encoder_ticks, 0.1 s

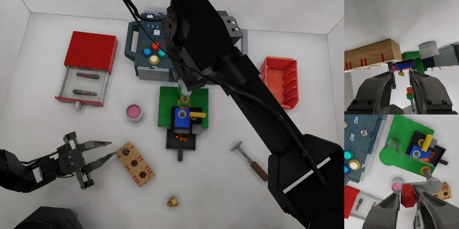R joints 37 33 -37 -1 94 102, 410 13 270, 0 0 -100, -90 -43 0, 20. L joints 22 30 69 75 -65 22, 249 194 69, 48 -75 -45, 87 45 19, 25. Camera 154 16 774, 29 1 -96, 9 -100 1
2464,2419,1632,2034,3115,3210,20,2294,2390,2829,2898,1305,2296,25

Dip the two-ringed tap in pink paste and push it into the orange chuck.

2464,2419,1632,2034,3115,3210,0,2257,2288,2843,2861,1394,2327,26
